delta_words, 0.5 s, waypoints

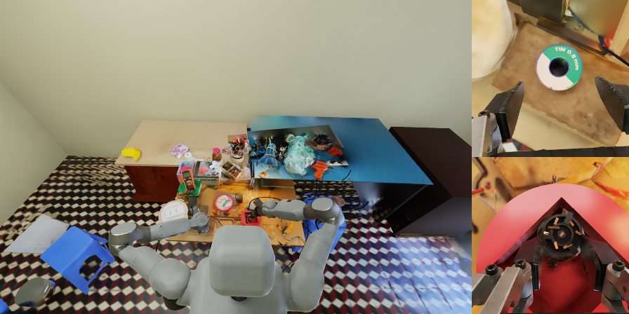R 101 1276 632, -33 91 27, 64 1 77, 35. L -246 1228 560, -19 91 37, 88 0 47, 64. Camera 1317, 0 72 69, 100 -1 0

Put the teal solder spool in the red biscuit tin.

R right 0 tipaway 0 open 15 L right 0 tipaway 0 open 1
